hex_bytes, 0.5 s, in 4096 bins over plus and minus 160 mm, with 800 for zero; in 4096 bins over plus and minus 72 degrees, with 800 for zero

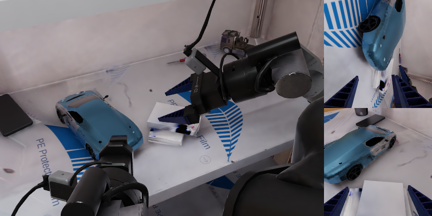R 8 485 609, -89 42 15, 17 0 99, 96. L -74 484 443, -5 45 89, -2 -89 45, 62. Camera 553, 0 63 78, 100 0 0

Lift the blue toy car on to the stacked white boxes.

98396BAE38A38387B077689A82FA3C80A99273166A
